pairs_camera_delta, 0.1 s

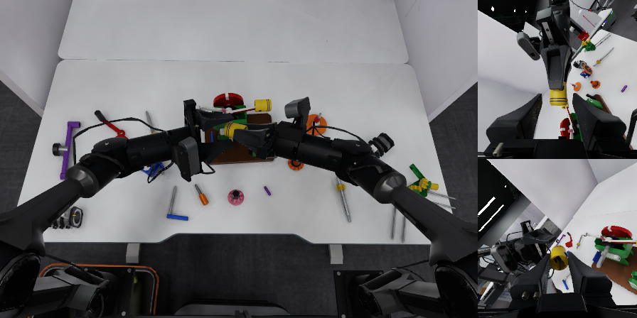R 10 -55 647, -91 -26 33, 41 -31 86, 32. L -25 -57 649, 91 -25 32, 1 80 60, 55. Camera 849, 2 -39 -92

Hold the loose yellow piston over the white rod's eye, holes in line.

R: grip=-32 | L: position x=+4 y=-3 z=+7 rotation rx=+0.3 ry=-1.0 rz=-0.3 grip=+1
